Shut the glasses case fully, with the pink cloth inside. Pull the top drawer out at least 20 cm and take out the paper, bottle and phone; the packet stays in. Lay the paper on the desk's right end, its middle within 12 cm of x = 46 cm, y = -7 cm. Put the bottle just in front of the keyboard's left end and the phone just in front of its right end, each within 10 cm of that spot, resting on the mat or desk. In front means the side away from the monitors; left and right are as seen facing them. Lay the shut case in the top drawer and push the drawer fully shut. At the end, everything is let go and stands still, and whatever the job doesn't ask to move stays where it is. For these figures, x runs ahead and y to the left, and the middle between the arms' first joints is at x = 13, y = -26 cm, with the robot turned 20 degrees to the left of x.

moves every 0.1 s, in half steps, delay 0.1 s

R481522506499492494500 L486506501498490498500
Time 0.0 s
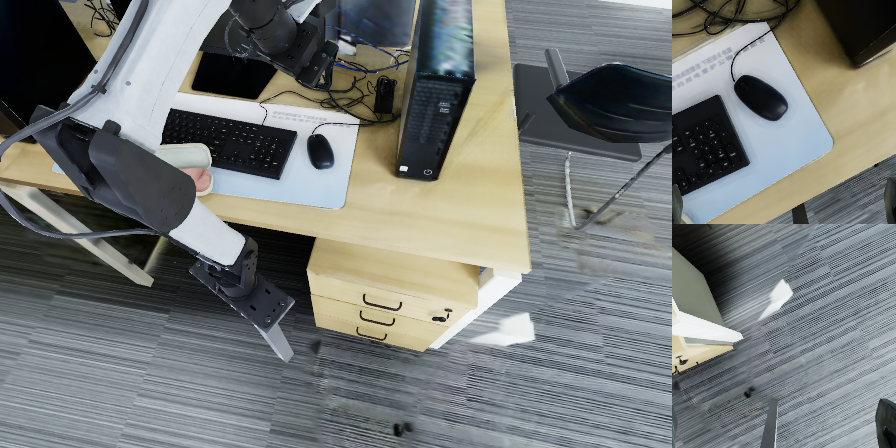C560 R627594269528588539581501441098 L486598375528589537581500441098

R462544513499484488500 L474514502497480495500
R447558518499478480500 L462518503494472493500
R467530516503484479500 L467510501498476492500
R478522519506486474492 L471502500500476490500
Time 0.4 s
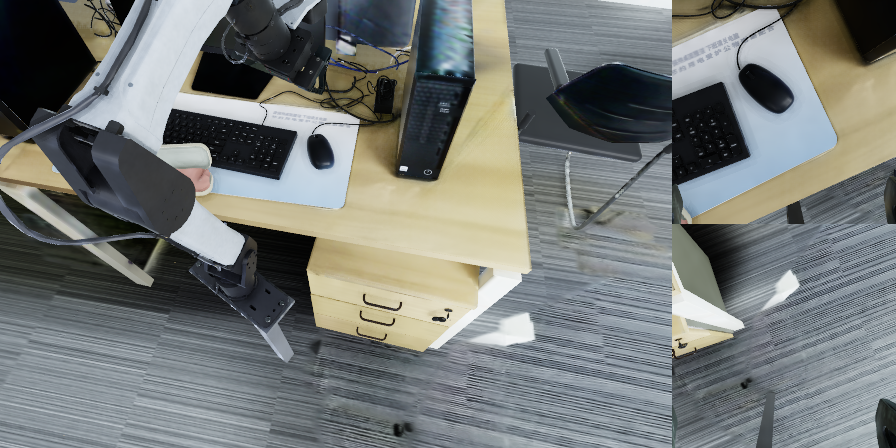C560 R617605270525589539587497451098 L481601376524590537586497449098

R479530523506486474492 L469504499500474490500
R463550525504480474495 L463510500497468488500
R476528520505488478500 L473506500498476490500
R481524523507490478495 L475506499497476488494
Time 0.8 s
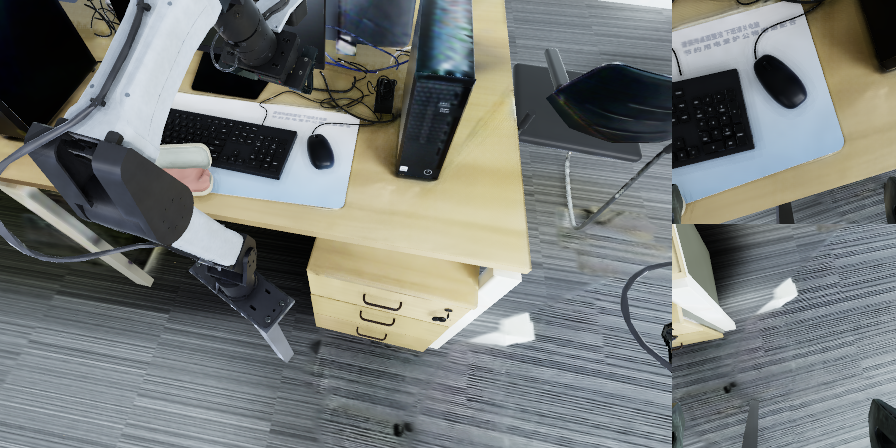C560 R610614272528587541592488462091 L476603376522590539592494462098

R477528526509488475495 L473508500497474488494
R461548525506484474500 L465512498497468486500
R475530518508490480500 L475506498500476490500
R481524523509492477495 L475506499499476488500
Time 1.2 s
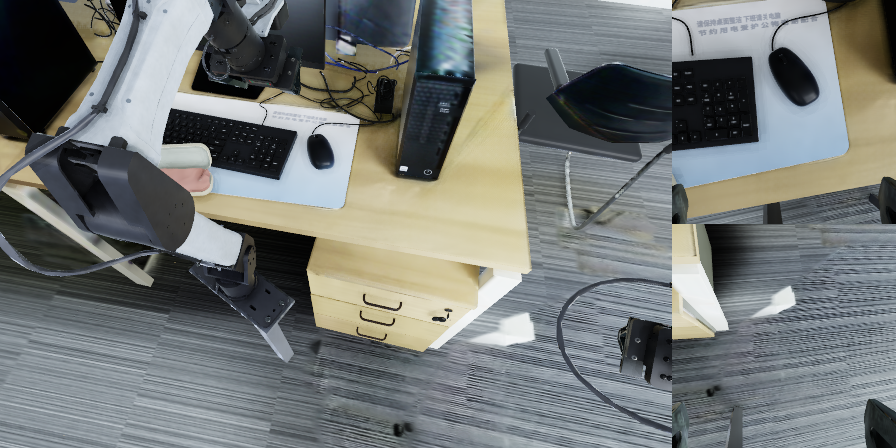C560 R602622275530584544595479475087 L471606376519590539596491475093

R478528528509492477495 L473508500499474488500
R461546527507486476500 L463514500497468488500
R476530522508492482500 L475508499498476490500
R481526523512494479495 L476506501498476490500
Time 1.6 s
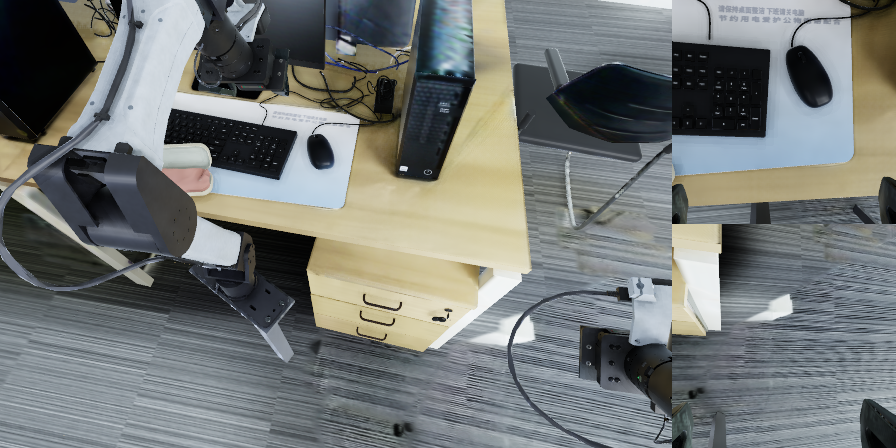C560 R595631277532582547595471486083 L465609376517590540598487488093

R476526528514492478495 L474508502497474488500
R461542527511486475500 L465514500497468488500
R474526522510492481500 L475510498498476490500
R477524526512494481495 L477506497500476490495
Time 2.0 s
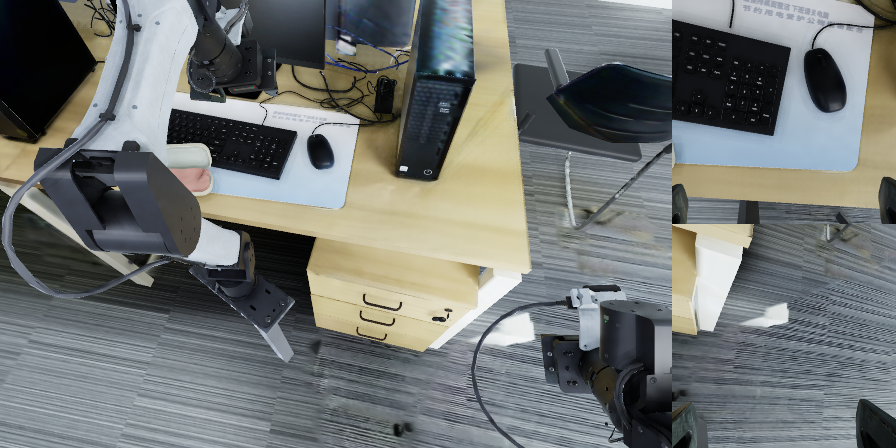C560 R588640279535579551592462496079 L460611376514591540599484502093

R474528531512492481495 L473506500499474488495
R460548532509486477500 L465512500497470488500
R473532525509490484500 L475508499498476490500
R474526529512492483495 L475510499498476490500
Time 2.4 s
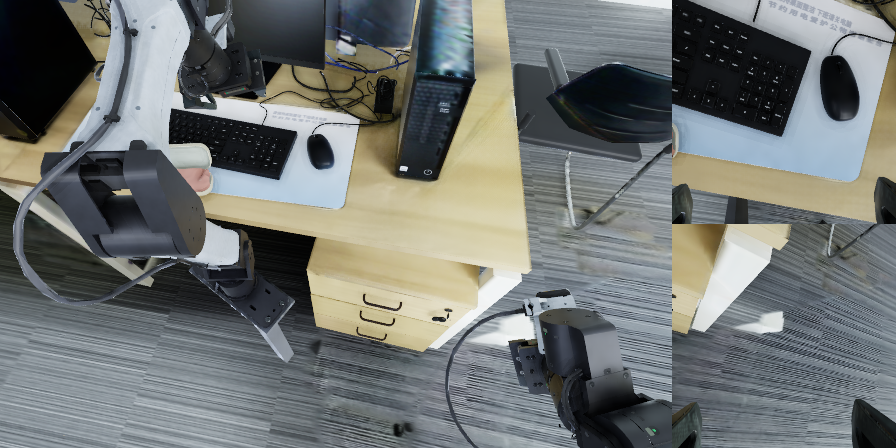C560 R582649281536576553588454507074 L455613377512591540597481516089

R466526532514490482495 L473512500500474490500
R454544533512484479500 L465516500497468488500
R469532526511490485500 L475510499498476490500
R470526529513492487495 L476506501500476490495
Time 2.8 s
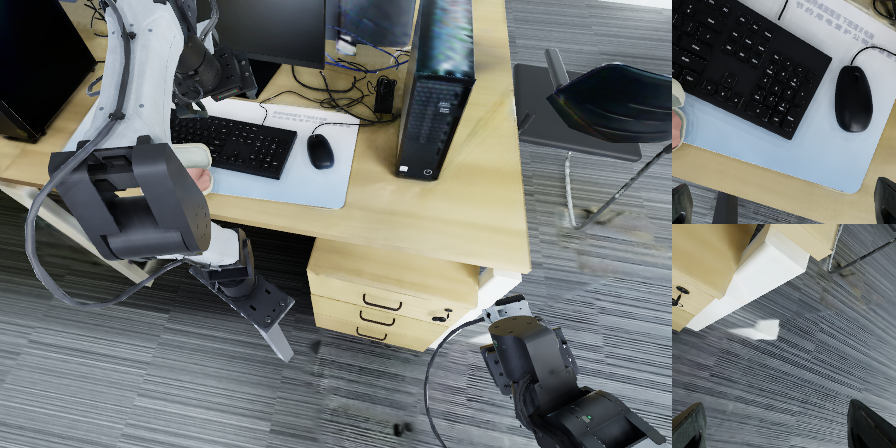C560 R575657283537574557583446516070 L450616377509591540593478529089

R463526535515488484495 L473510500498474490495
R449544536512482481500 L465518500495470489500
R465532526511488485500 L475514499496476491500
R464526531515488484495 L476516501495476489500
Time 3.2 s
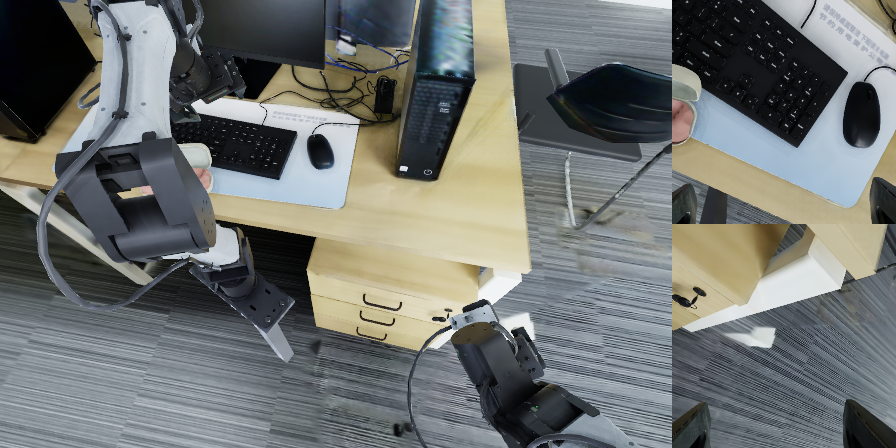C560 R569666285537571560576440524066 L445617377507592540588476542084

R459526536515486484495 L472518502495474489500
R448544534512480481500 L464522502495468489500
R465528526511486485500 L474518502496476491500
R460524532513486487495 L476516501496476491500
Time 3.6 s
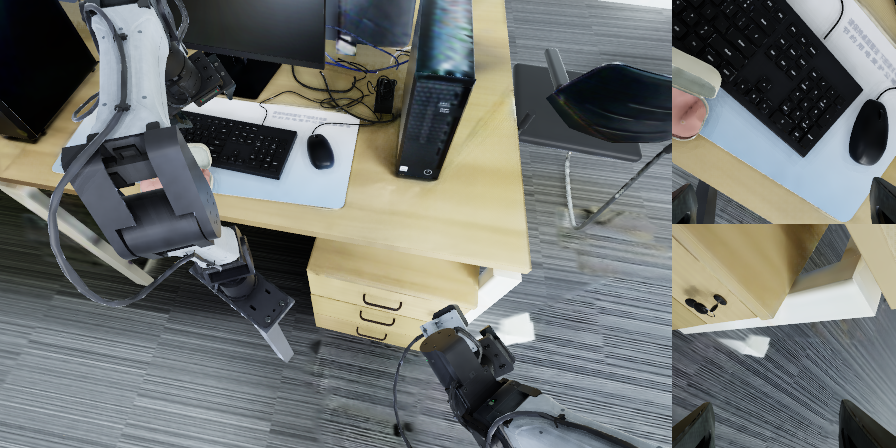C560 R562675288536568564568434532062 L440620377505592539580473553084

R455526535515484484495 L472518502495474489500
R444546535510480481500 L464522502493468489500
R454526533511484487500 L473518500495476489500
R448518541514484489495 L476518501496476491495
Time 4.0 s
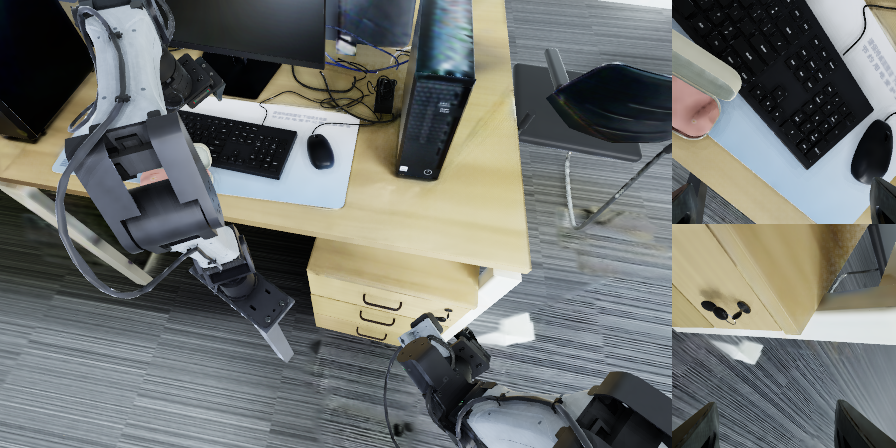C560 R556684289535566566558429540058 L435623378503593537572472564084

R444522543516482488495 L471518500495472489495
R436542541512478483500 L466522502493468489500
R453532529509484486500 L473520500494474491500
R454528531511484485495 L473518500494474491500
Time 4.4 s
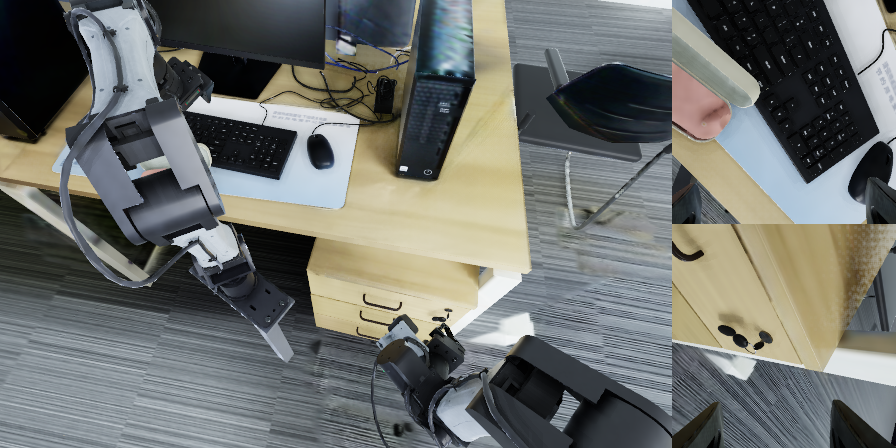C560 R549690293532563571549425544053 L431625378502593536563471572080

R448530534511482485495 L469520499494472491500
R440548534508478480500 L461522499493468489500
R456534524507484484500 L471518498494474491500
R456532524509484484495 L471516498496474491495
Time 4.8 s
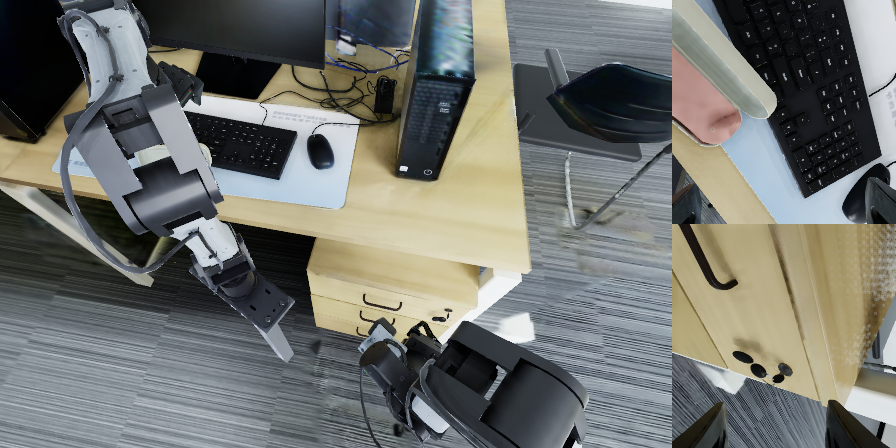C560 R541700297528560575537421549049 L426628378501594533550471581080

R453536527508482482495 L469516499496472491495
R443554527507478478500 L461520499494466491500
R459540520504484483500 L471516498494474491500
R459538520504482483495 L471516500494474493500
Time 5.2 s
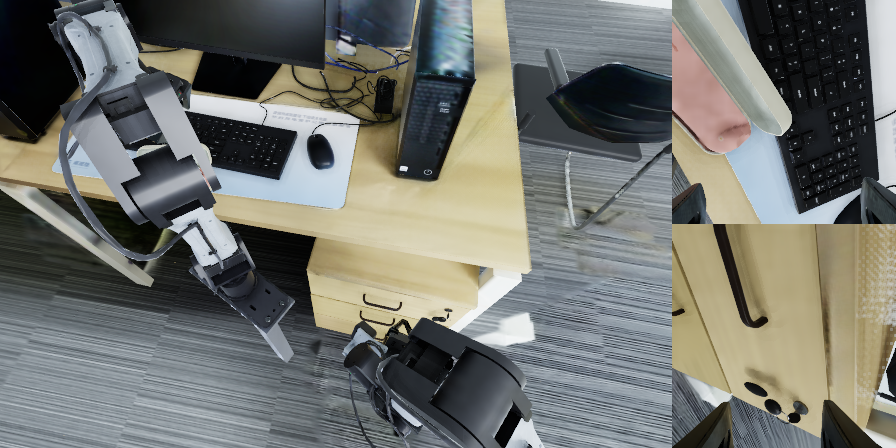C560 R533708300525558578526419552045 L421631378500595531538471588076

R456540522506482480495 L467514499496472493500
R448552524505478478500 L461514501496468493500
R460544513504482481500 L467510501496474493500
R481520506503490487500 L464510502494470493500
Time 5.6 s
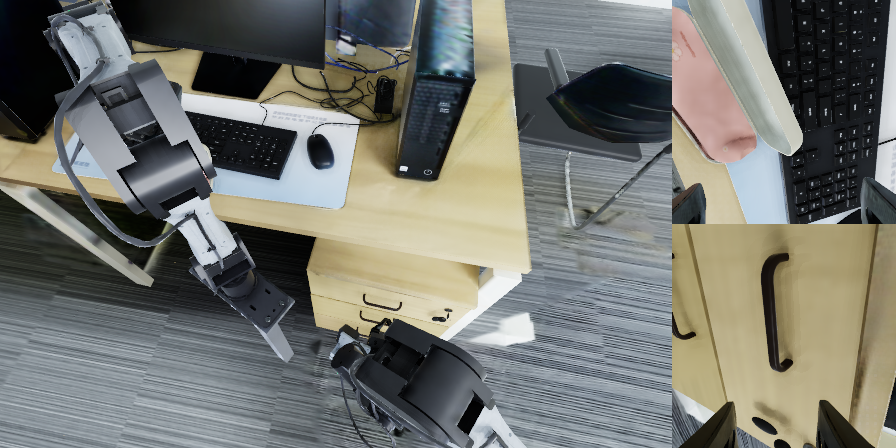C560 R526716303521556580514417554041 L417634378500596528525472593076

R495502505504496491500 L460508503494468493500
R497498505505500495500 L454508504496466493500
R499498504505502497500 L466504502497474497500
R499498504 L471502500497478497494
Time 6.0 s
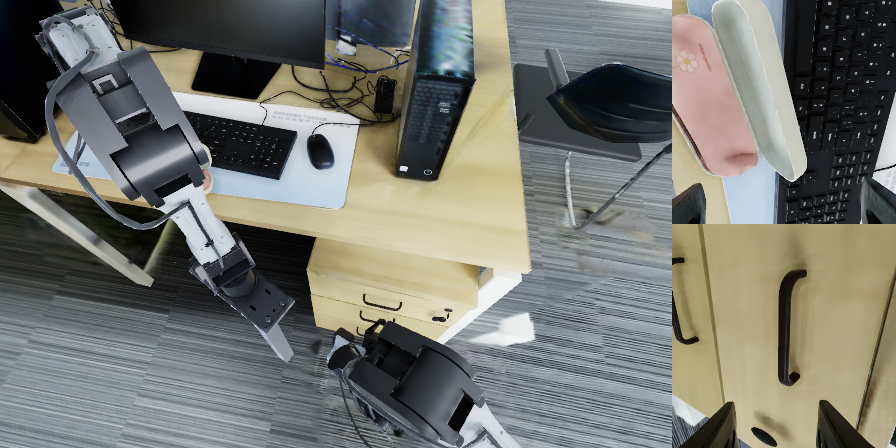C560 R525716303520556581511417555041 L412637379500597526511474596076

L475498499497480497494
L471500500495480497500
R504502499 L473502498495480497500
L475502498495482497500
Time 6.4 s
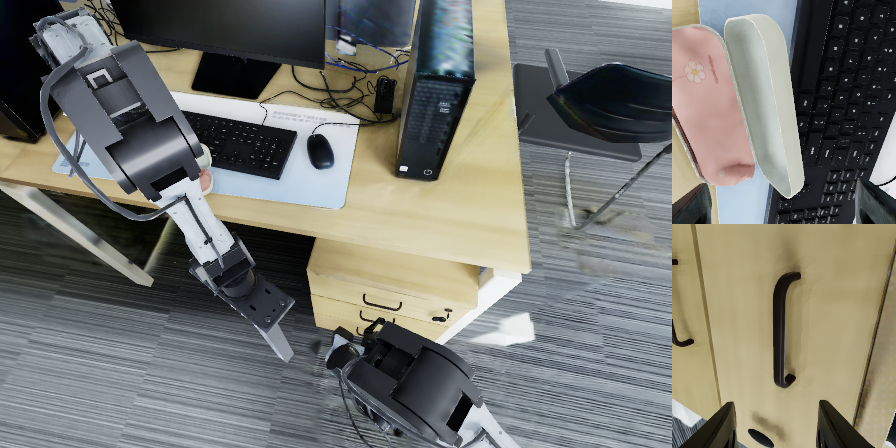C560 R525716303521554582510416553041 L409638380500597525503475597070

L475500498496482499500
L475500498496482499500
L481498496496486499500
L487496495496490501500
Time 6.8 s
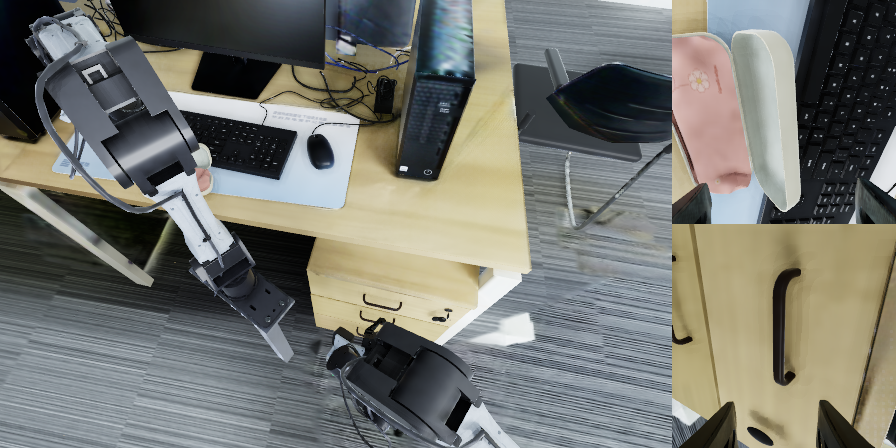C560 R525716303522553582510415552041 L407639380500597524496476597070

L489494496498494500500
L491494496
L491494496
L493494495
L493496495
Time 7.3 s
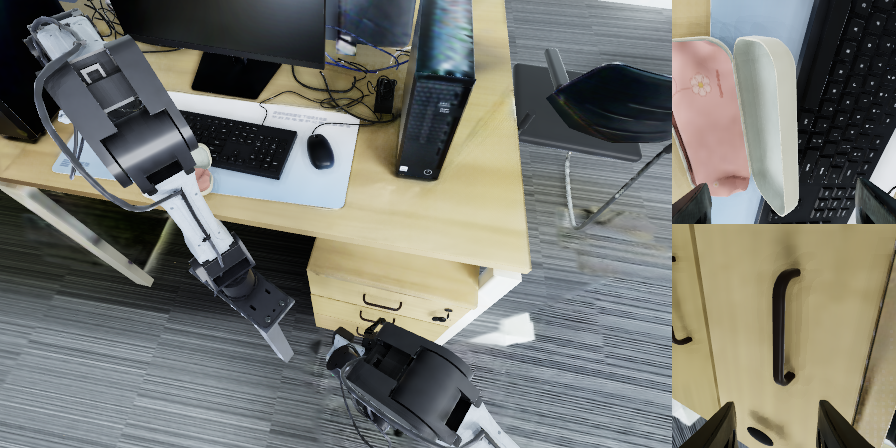C560 R525716303522553582510415552041 L405639380499597524495476597070

L497498495
L499502496
L503502495
L503502497
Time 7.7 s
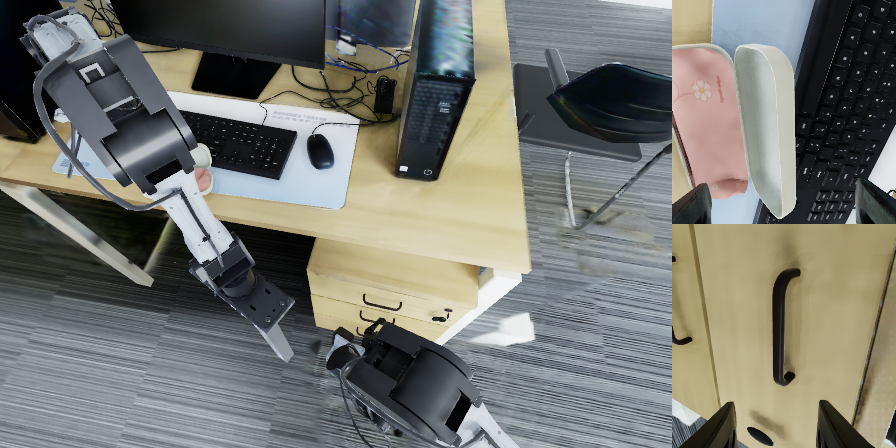C560 R525716303522553582510415552041 L405638380499597524494476597070

hold
hold
hold
R504514526 L513520503508498500478
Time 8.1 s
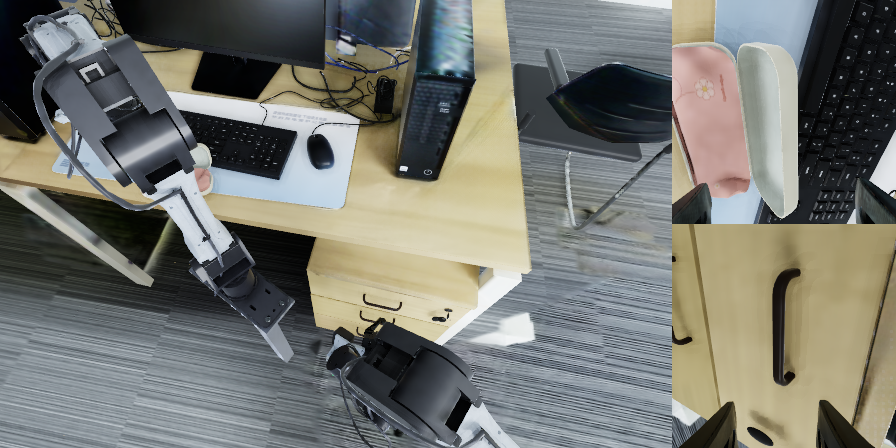C560 R525716303522553582510415552041 L405639380499597523494477597070

R508528552 L526538506516498500478
R507538568 L537552510523498501488
R515540575 L526556525521500503500
R510538570 L509556547522502505500
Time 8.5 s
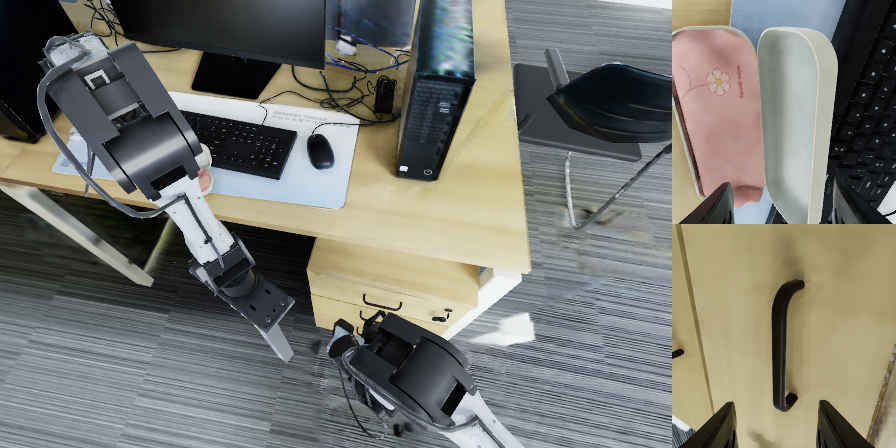C560 R527721312524552582511415552041 L409648377500597525491475596049

R500524545496492501500 L499538548518502506500
R500520535496492501500 L497542542513502503500
R501520533496492501500 L500548535511502502500
R500516527498496502460 L505550530508502500500
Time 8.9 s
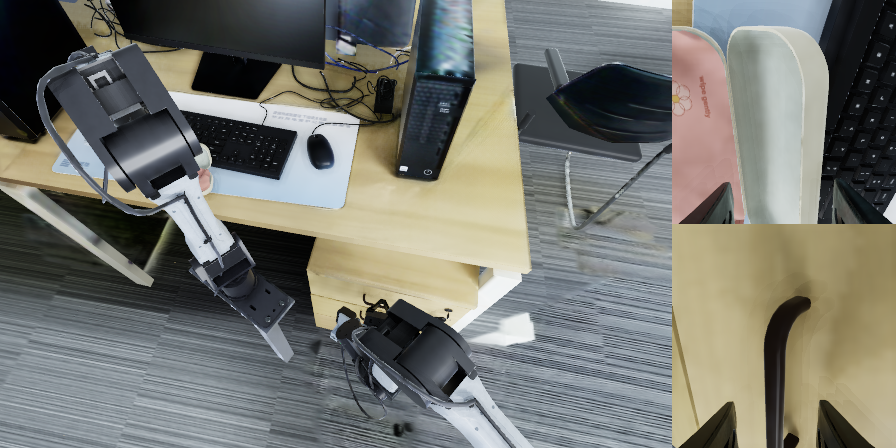C560 R527725318522553582509415552041 L408654382496595530492470595049

R502512518498496502460 L507546523506502499500
R499504506498496502482 L507528523514502499493
R497502505498496500492 L505514521523502501493
R497502505498494498492 L509508510533502501484
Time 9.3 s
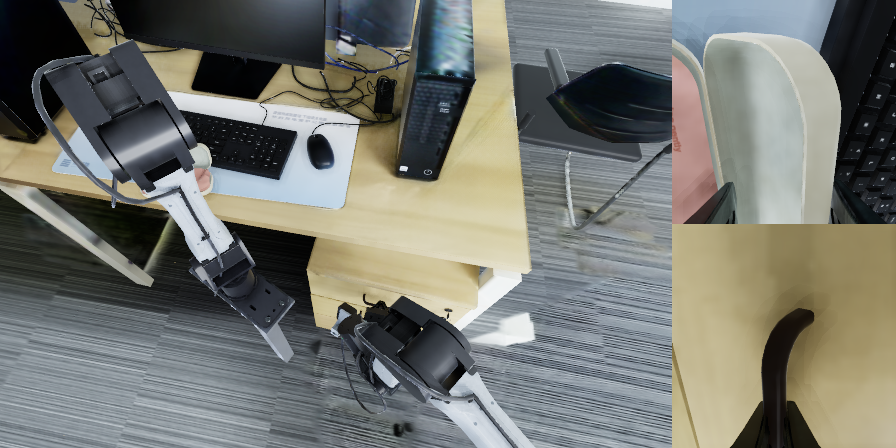C560 R528726320522553582511415552009 L408660384497595532491468594042

R497502505498494498492 L510496506544504502487
R490502476498494498492 L505484497550504503484
R484502446498494498492 L506486488548504503490
R487502441 L508494490535504502494
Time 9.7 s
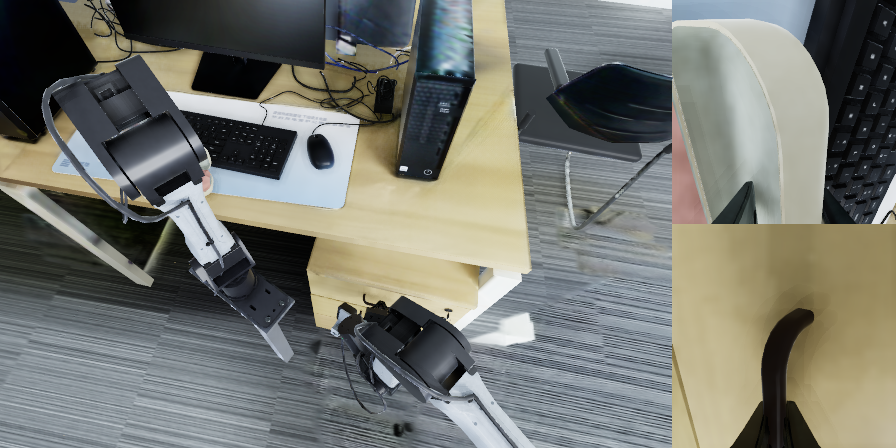C560 R528726319522553582512415552009 L409658383495585552491448585023

R482502422 L510498491535506502494
R478502411 L510498490535508502494
R484502420495498497492 L510500490531508503495
R482502414493498497492 L510498491534508505500
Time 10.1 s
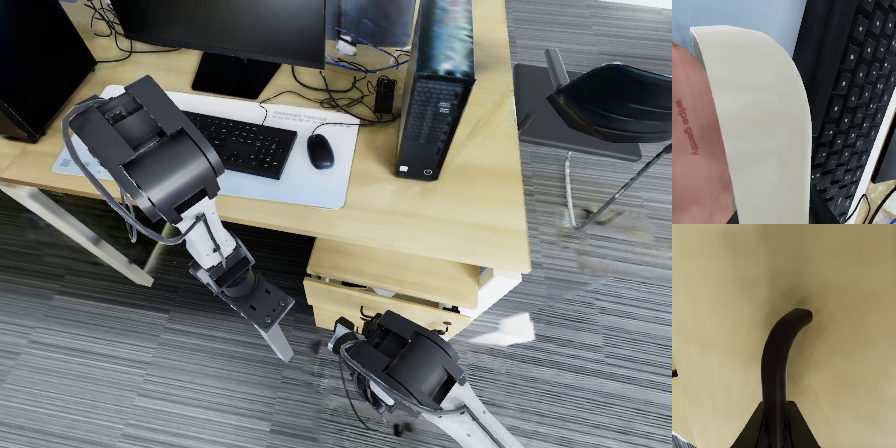C560 R525726309521551583511414550009 L409660380494578563489437577017

R482502410491498498492 L510482500543510509500
R484502422491498498492 L505474503541510509500
R484500413491498498492 L504472509533510511500
R482500410491498498492 L504470518523512509500
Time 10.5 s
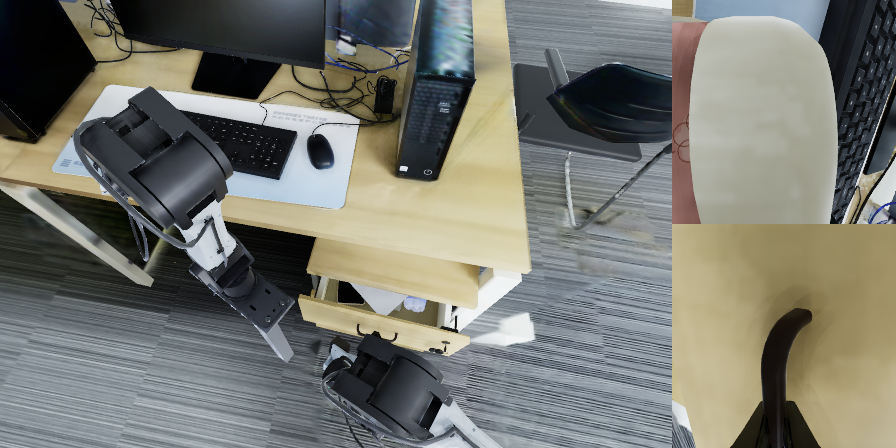C560 R523726299521551584511414549009 L409661378494569572488428568017

R486500421491498498492 L506474515519510510500
R485500415491500498492 L507470486504510507518
R483498409491500498492 L509464459491508506518
R486498421491500498492 L510468455487508505511
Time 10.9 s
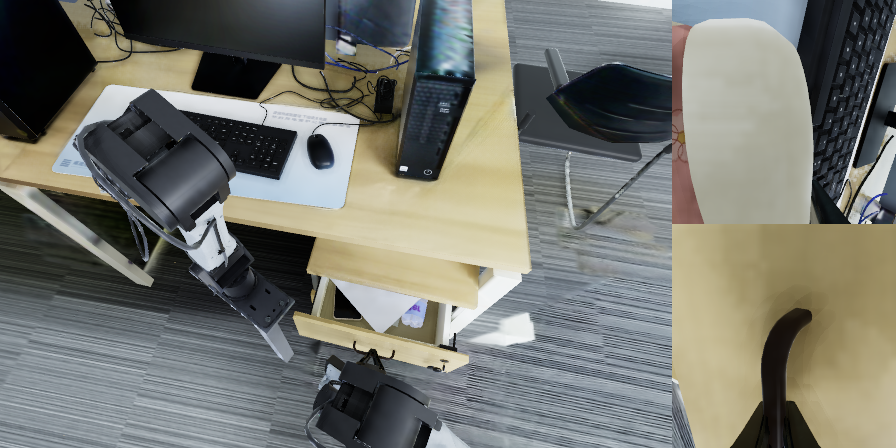C560 R520726288521550584511414549009 L409658376493568573490426567034

R485498415491500498492 L512486454476508501508
R484498411491500498492 L516510451464508496508
R487496423491500498492 L513518456464506496505
R485496417491500498492 L510518455462504496508
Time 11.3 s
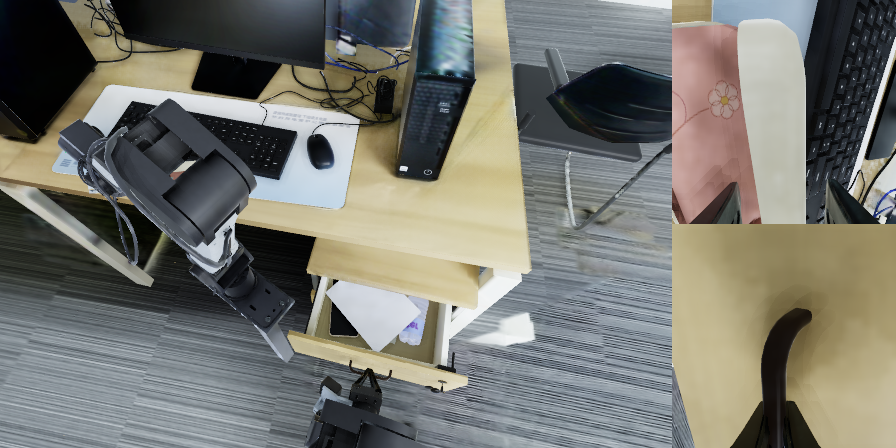C560 R517726277521550584511414549009 L410655370495576565492434575042

R484496411491500498492 L508522455460502497507
R487496423491500498492 L508520461465502498500
R485496415491502498492 L507520466465502498500
R484496411493502497492 L507520468463502498500
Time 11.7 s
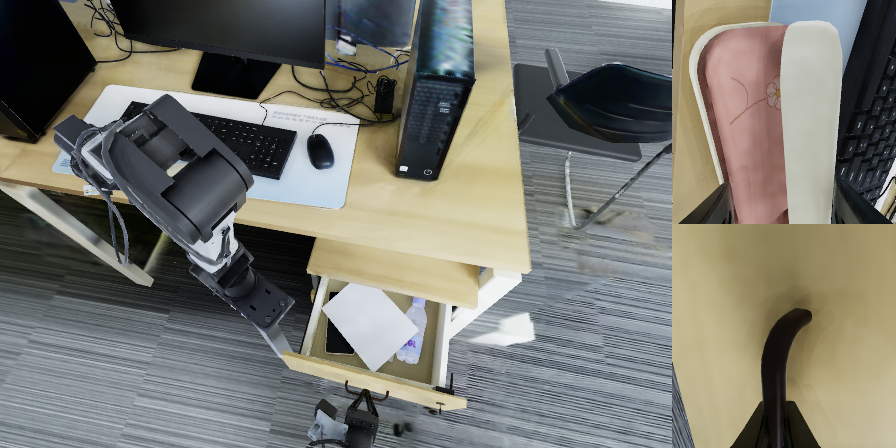C560 R515726266520551584511414550009 L410657365496585553491447584049

R487496423493502495492 L507514476469504499500
R485494417495502497492 L505514478469504499500
R485494415495502497492 L505516476469502499500
R487494425495502497492 L504514481473502498500
